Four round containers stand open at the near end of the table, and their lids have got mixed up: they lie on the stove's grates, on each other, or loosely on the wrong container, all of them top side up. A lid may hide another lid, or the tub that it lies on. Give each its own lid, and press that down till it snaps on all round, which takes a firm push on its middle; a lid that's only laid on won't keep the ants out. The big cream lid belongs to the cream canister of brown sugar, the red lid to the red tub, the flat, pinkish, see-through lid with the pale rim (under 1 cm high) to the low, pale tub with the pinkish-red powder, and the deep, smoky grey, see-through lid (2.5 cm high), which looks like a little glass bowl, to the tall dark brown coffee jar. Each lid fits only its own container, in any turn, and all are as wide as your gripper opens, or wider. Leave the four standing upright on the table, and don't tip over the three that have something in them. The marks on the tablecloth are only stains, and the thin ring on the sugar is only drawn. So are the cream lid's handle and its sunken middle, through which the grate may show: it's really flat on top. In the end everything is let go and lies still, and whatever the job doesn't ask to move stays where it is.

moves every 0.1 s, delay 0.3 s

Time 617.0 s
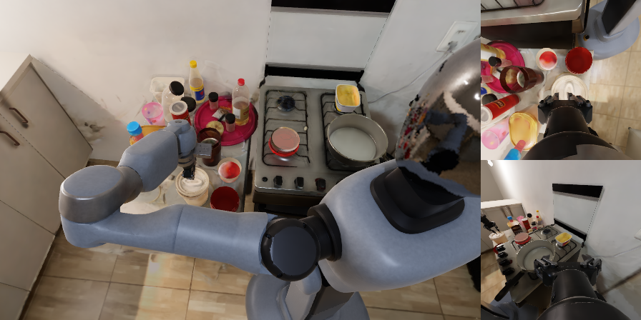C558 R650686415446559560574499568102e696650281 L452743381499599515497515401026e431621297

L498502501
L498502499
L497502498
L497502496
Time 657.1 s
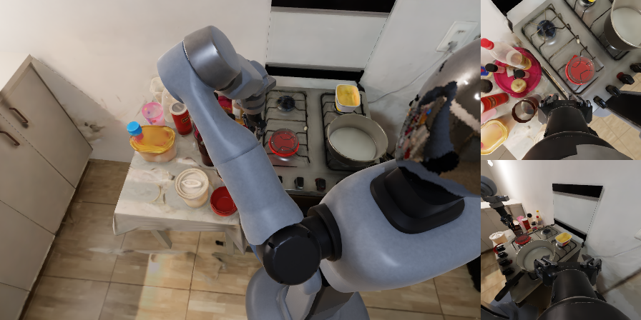C558 R650686415446559560574499568102e696650281 L512720409510599507568499427028e479583345

L508502495500503500500
hold
hold
hold
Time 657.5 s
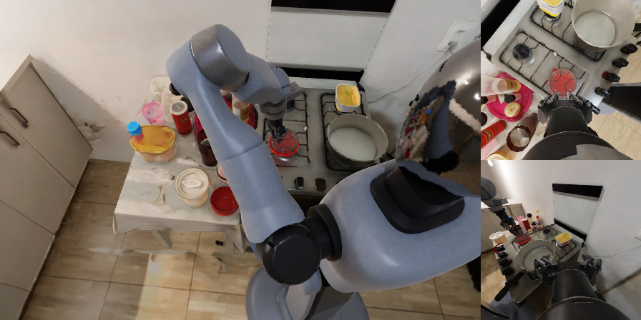C558 R650686415446559560574499568102e696650281 L530721406515599509549500413028e481583347

hold
L502503501500500500540
L504505502500500500540
L504507502500500500540
L504506503501500500540
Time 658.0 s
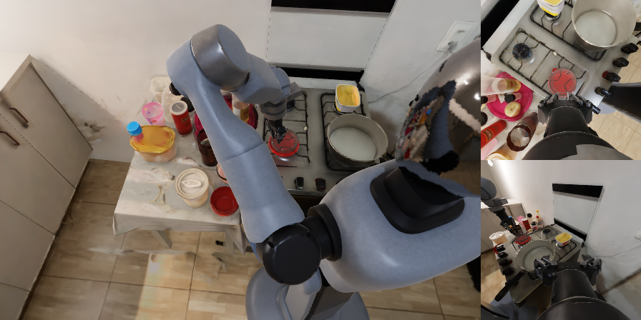C558 R650686415446559560574499568102e696650281 L530721406514599509549500413039e481584348

L504506503500500499532e509500505
L505506502500500499518e510500506
L502506503500500501506
L503507503
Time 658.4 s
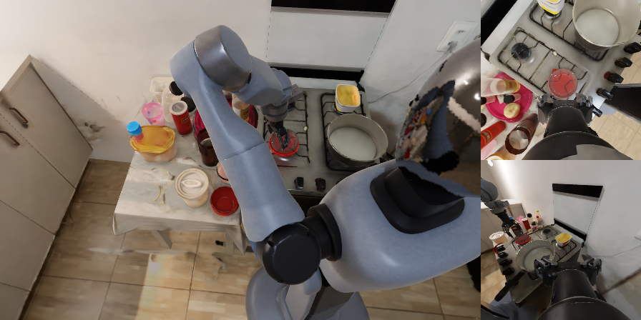C558 R650686415446559560574499568102e696650281 L532724406515598509549500413095e483585350

L503508503
L503507503
L504507503
L504506503
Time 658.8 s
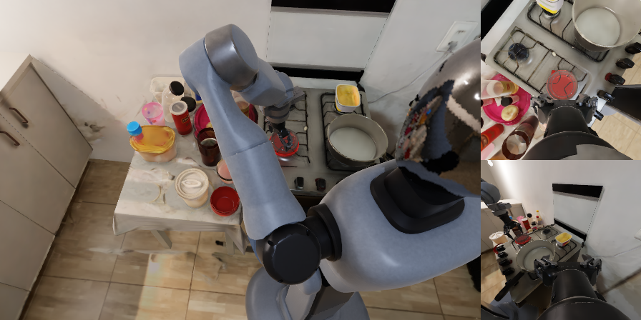C558 R650686415446559560574499568102e696650281 L533727407514599508549500413101e486586352

L504504503
L502502503
L502502502
L502503502
